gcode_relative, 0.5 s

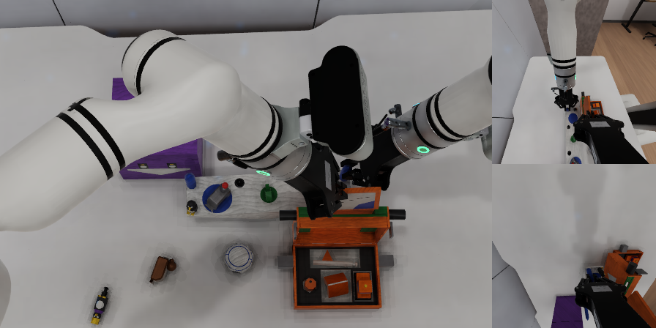R 423 -84 77, 1 42 -91, -100 3 1, 13. L 362 -45 194, -6 -48 -88, -100 8 2, 5. Camera 162 78 931, 31 -2 -95, -8 -100 0

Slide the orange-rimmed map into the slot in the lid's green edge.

T1 G91 G1 X0.0 Y0.0 Z0.0 A0.0 B0.0 C0.0 S0.0
T2 G91 G1 X0.1 Y0.3 Z-9.5 A-0.5 B0.5 C0.1 S0.0
